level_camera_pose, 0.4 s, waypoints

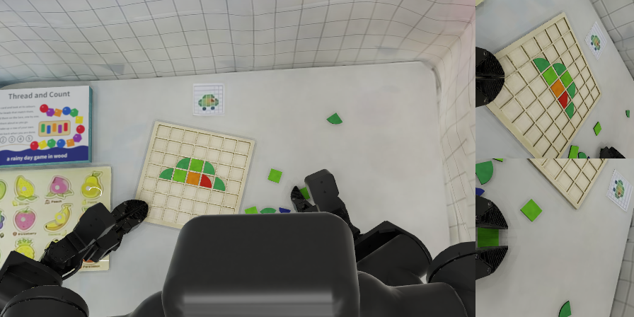R 141 1245 140, -22 82 52, 92 0 40, 21. L -204 1243 102, 54 70 47, 65 0 -76, 0. Camera 1264, 0 99 17, 100 0 0
R535811285478582552592500540021 L449811275554570547565500424000

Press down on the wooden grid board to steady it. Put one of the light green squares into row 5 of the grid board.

R524806285465582545579500562014 L449811275554570547566500424000
